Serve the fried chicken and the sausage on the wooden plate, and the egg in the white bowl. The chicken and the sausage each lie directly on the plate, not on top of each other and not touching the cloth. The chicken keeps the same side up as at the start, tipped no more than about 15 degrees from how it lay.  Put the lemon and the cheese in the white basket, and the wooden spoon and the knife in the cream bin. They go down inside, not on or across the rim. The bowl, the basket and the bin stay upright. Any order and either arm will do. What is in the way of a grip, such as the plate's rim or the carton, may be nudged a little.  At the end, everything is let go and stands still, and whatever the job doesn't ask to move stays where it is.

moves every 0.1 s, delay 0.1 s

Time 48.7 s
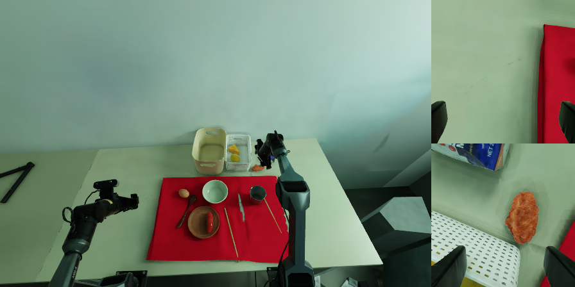C548 R552710404487596523521526406069 L401678332492583555599500515100

R504518491493503499500
R504518490493503499500
R504516490494503499500
R504513491495502499500
R504512492495501499500
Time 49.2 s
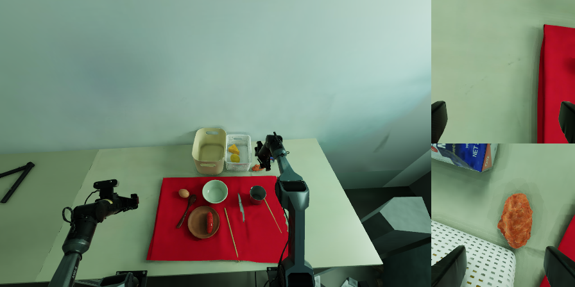C548 R552713403488597520518522404069 L401678332492583555599500515100

R504509494496501499500
R504508495496501499500
R504508495496501499500
R504508495496501499500
R504505496
R504502498
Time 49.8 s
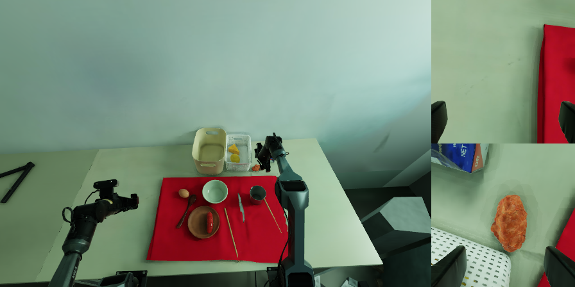C548 R552716402488598518518520404069 L401678332492583555599500515100

R503500499
hold
hold
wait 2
R499509502501500500492
R498516504501500500492
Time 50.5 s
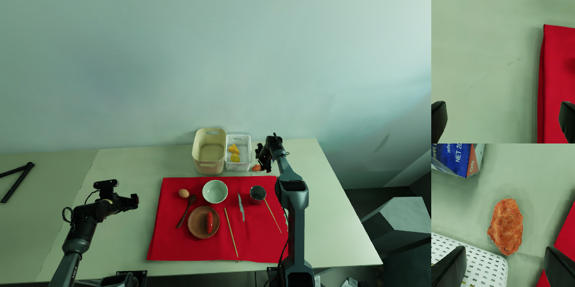C548 R553716401489598517518518403068 L401678332492583555599500515100

R498521504
R498522504
R498519503
R498515503
R497513503
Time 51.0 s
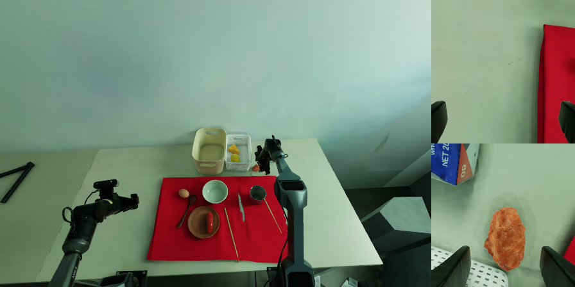C548 R553722402489598516517518403062 L401678332492583555599500515100

R497512502
R497512502
R497512502
R497510502
R498507501
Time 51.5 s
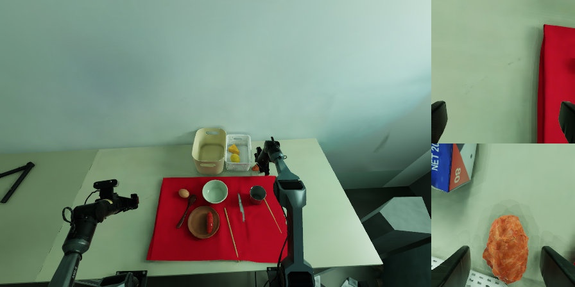C548 R553726403489598517517518403062 L401678332492583555599500515100

R498504501
R497503501
R497503501
R497502501
R498502500
